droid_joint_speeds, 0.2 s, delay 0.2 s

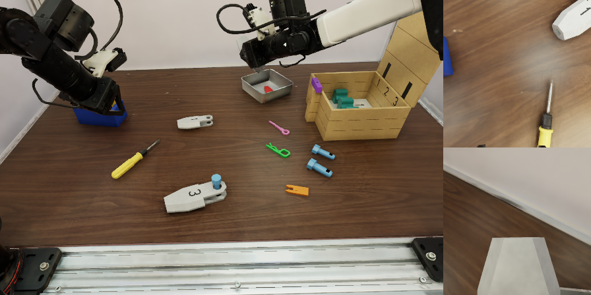R joints 33 126 92 8 2 -5, 534 -69 140, 78 44 -44, 53 -84 10, 49. L joints -27 76 52 -35 -1 0, 296 252 126, 47 -23 -85, -45 -89 0, 32. Camera -215 10 454, 75 1 -66, -1 -100 -3

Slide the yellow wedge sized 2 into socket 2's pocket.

[0.28, 0.09, 0.30, -0.94, -0.44, -0.69, 0.92, 0.37, 0.79, 0.95, -0.46, 0.01, 0.01, 0.68]
